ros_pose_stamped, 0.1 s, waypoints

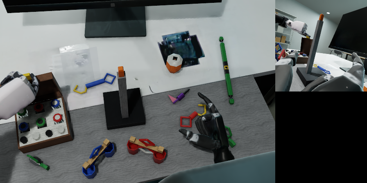R 396 -123 148, 49 79 37, 77 -59 24, 95, tips 3 63 175, 4 179 178, -7 91 119, -27 92 121, -46 95 119. L 565 298 199, 91 6 -42, 6 -100 -1, 43, tips 14 97 165, 16 163 170, 22 103 108, 41 105 108, 58 110 104. Camera 107 80 868, 47 -10 -88, -20 -98 0
right_pose: {position: {x: 0.3963, y: -0.1228, z: 0.1479}, orientation: {x: -0.451, y: -0.335, z: -0.768, w: 0.306}}
right_gripper: {position: 0.0950}
right_thumb: {thumb_x: 0.0030, thumb_y: 0.0632, thumb_z: 0.1746}
right_index: {index_x: 0.0044, index_y: 0.1789, index_z: 0.1783}
right_middle: {middle_x: -0.0074, middle_y: 0.0909, middle_z: 0.1192}
right_ring: {ring_x: -0.0275, ring_y: 0.0921, ring_z: 0.1212}
right_little: {little_x: -0.0458, little_y: 0.0950, little_z: 0.1193}
left_pose: {position: {x: 0.5648, y: 0.2984, z: 0.1987}, orientation: {x: -0.842, y: -0.022, z: -0.538, w: 0.019}}
left_gripper: {position: 0.0434}
left_thumb: {thumb_x: 0.0137, thumb_y: 0.0967, thumb_z: 0.1650}
left_index: {index_x: 0.0159, index_y: 0.1633, index_z: 0.1703}
left_middle: {middle_x: 0.0217, middle_y: 0.1027, middle_z: 0.1079}
left_ring: {ring_x: 0.0412, ring_y: 0.1051, ring_z: 0.1082}
left_little: {little_x: 0.0579, little_y: 0.1097, little_z: 0.1045}

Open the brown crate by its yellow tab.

left_pose: {position: {x: 0.6018, y: 0.3015, z: 0.1935}, orientation: {x: -0.825, y: -0.025, z: -0.565, w: 0.021}}
left_gripper: {position: 0.0305}
left_index: {index_x: 0.0159, index_y: 0.1630, index_z: 0.1704}
